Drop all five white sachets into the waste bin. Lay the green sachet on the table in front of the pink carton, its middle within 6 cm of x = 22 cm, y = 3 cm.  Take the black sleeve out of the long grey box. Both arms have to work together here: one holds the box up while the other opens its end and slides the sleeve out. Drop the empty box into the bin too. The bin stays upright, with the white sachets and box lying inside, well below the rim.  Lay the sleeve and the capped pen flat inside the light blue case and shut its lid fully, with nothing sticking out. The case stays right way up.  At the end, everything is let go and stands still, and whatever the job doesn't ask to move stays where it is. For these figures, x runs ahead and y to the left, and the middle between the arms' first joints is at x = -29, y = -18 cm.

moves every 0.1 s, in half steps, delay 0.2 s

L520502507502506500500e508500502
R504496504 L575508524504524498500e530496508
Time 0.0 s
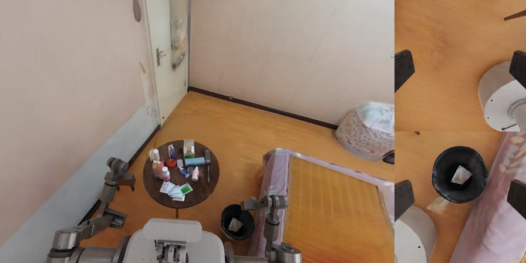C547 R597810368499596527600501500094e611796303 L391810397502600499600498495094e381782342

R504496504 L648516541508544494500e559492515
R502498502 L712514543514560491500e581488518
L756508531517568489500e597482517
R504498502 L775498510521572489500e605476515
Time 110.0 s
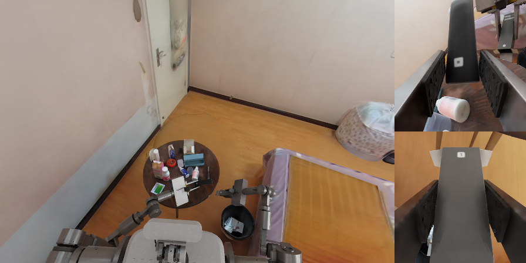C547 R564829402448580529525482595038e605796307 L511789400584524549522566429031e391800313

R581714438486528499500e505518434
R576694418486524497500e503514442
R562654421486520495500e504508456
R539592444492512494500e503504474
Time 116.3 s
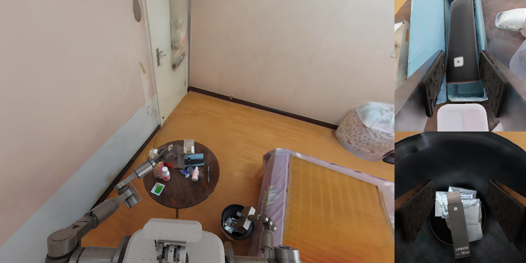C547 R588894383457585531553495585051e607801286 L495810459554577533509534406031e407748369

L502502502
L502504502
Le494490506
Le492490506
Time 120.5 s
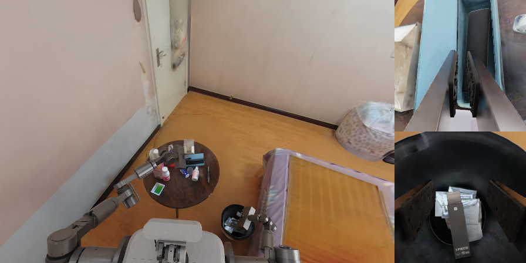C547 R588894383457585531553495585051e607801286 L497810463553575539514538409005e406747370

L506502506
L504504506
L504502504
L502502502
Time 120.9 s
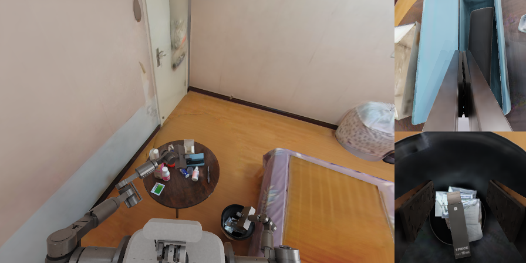C547 R588894383457585531553495585051e607801286 L498811464553575540514538409000e409746370

L502502502
L502504502
L502502502
L502502504
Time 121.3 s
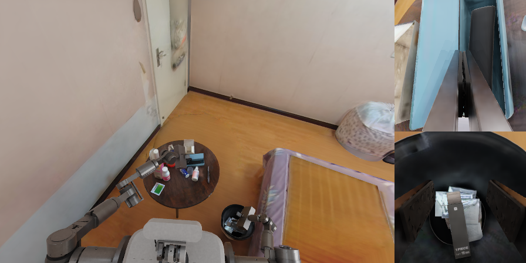C547 R588894383457585531553495585051e607801286 L499812464553575540514538409000e410745370

L504502504
L504502502
L502502502
L502504502
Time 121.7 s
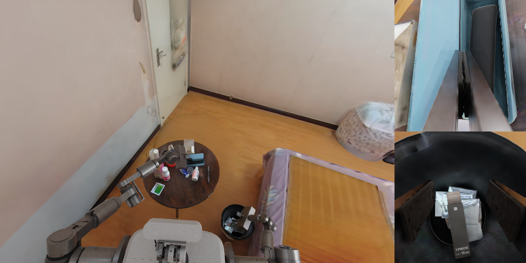C547 R588894383457585531553495585051e607801286 L499813465553575540514538409000e411745370

L502502502
L502502502
hold
hold
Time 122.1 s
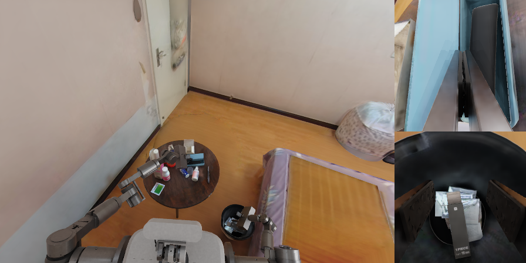C547 R588894383457585531553495585051e607801286 L499814465553575540514538409000e412744370

Le498490504
Le498490504
hold
hold
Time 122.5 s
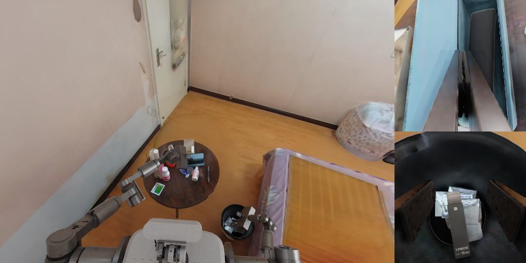C547 R588894383457585531553495585051e607801286 L501813465554574539513538409000e413743370

hold
hold
hold
hold
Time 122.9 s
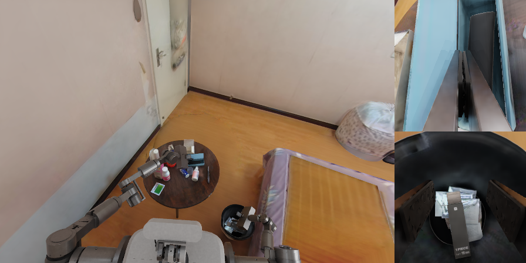C547 R588894383457585531553495585051e607801286 L501813465554574539514538409000e413743370

hold
L500512502
L500522502
L504512494
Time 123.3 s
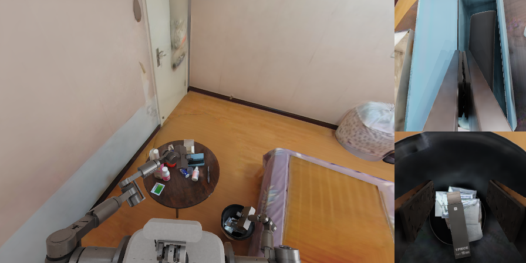C547 R588894383457585531553495585051e607801286 L501814465554574539514539409000e413743370

L503506484
L501504482
L501502484
L500492490
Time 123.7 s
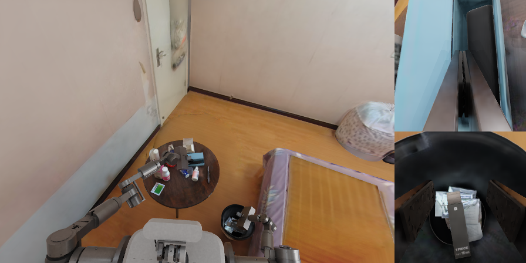C547 R588894383457585531553495585051e607801286 L502815464555574540514538409000e412745370

L498482498
L498476498
L496474494
L494474492
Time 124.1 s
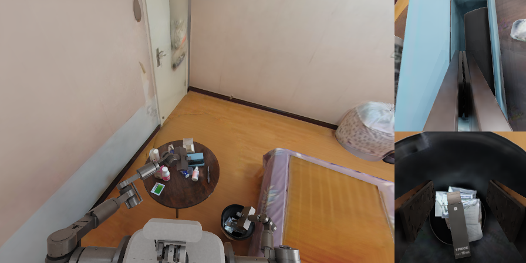C547 R588894383457585531553495585051e607801286 L502813462554574539514538409000e409746370

L494476494
L496486496e500510496
Le506510494
hold
